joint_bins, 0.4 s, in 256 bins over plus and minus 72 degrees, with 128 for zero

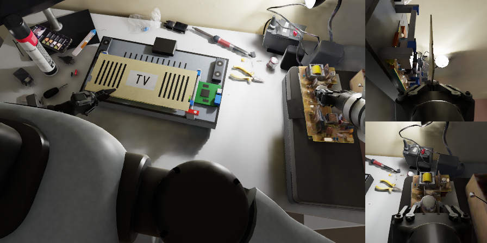R joints -154 18 98 107 75 -30 -8, 413 -532 182, 66 6 -75, 10 -99 0, 34. L joints 97 -45 -11 -104 -107 21 32, 340 70 138, 60 -80 0, 0 0 100, 3. Camera -36 -206 865, 39 7 -92, 17 -99 0

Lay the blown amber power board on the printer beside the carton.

128 128 128 128 128 128 128 123 128 128 128 128 128 128 128 0
